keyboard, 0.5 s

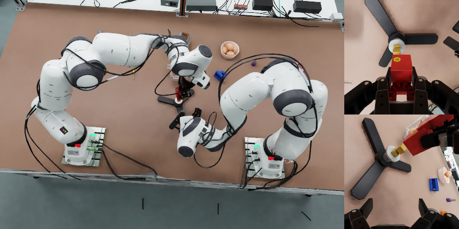R 128 1187 459, 16 63 76, 54 -70 47, 88. L 59 1111 551, -25 96 -9, 24 -3 -97, 36. Camera 1276, 1 93 36, 100 -1 0

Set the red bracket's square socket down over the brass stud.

L> a1 f13 x36
